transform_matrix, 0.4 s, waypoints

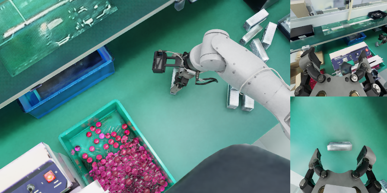R 469 -296 69, 28 29 -91, 72 -70 0, 119. L 354 453 505, 90 -34 -26, -36 -93 -1, 121. Camera 199 25 1060, 25 -18 -95, -59 -81 0
right matrix: 0.639 0.715 0.282 0.469 0.654 -0.699 0.290 -0.296 0.405 -0.001 -0.914 0.069; gripper: 0.119
left matrix: 0.239 -0.357 0.903 0.354 -0.097 -0.934 -0.344 0.453 0.966 -0.005 -0.258 0.505; gripper: 0.121

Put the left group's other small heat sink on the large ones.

right matrix: 0.639 0.716 0.282 0.469 0.654 -0.698 0.291 -0.295 0.406 -0.001 -0.914 0.021; gripper: 0.120
